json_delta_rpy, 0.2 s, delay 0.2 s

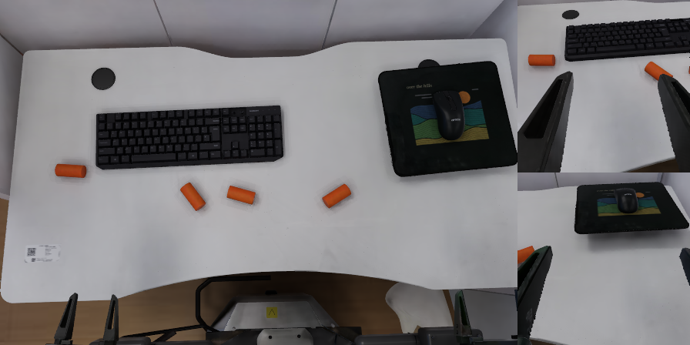R 132 -330 225, 99 1 -12, 1 -100 -1, 92. L 133 323 238, 98 -4 -20, -5 -100 -4, 56. Camera 196 53 945, 21 0 -98, -1 -100 0

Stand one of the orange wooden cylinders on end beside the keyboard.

{"left": {"position": {"x": 31.9, "y": -27.4, "z": 13.2}, "rotation": {"roll": 6.9, "pitch": 8.4, "yaw": -12.8}, "grip": 0.60}}
